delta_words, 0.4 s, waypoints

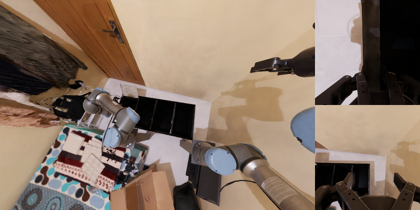R 391 322 238, 8 87 48, 98 1 -18, 88. L -737 1309 478, 4 99 16, 98 -1 -21, 35. Camera 1598, -9 94 33, 100 10 0

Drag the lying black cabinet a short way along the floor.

L left 2 up 1 near 2 tipaway 0 close 1
